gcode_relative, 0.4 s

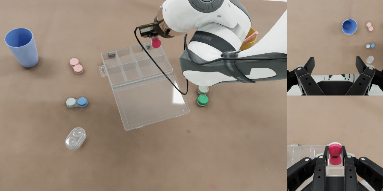R 619 -46 104, 53 21 -82, 36 -93 -1, 28. L 522 417 356, -4 0 -100, -2 -100 0, 87. Camera 6 -5 711, 54 -2 -84, 4 -100 5

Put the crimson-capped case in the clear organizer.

T1 G91 G1 X-0.4 Y-0.2 Z-0.4 A0.0 B0.0 C0.0 S0.0
T2 G91 G1 X0.0 Y0.0 Z0.0 A0.0 B0.0 C0.0 S87.6
